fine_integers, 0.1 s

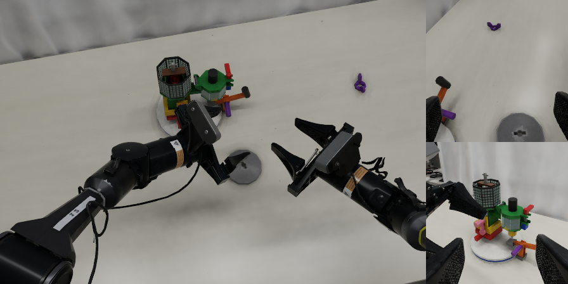R 338 -176 215, 76 63 -16, 64 -77 0, 59. L 382 -72 165, 39 -79 -47, -92 -39 -10, 98. Camera -6 9 986, 42 -5 -91, -13 -99 0
33813,-17631,21478,-19849,-7147,-16802,5949,38166,-7209,16484,19120,-13499,12249,9786

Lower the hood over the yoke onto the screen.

33780,-17542,21441,-19849,-7186,-16766,6060,36334,-6458,8912,20293,-13907,10224,9832
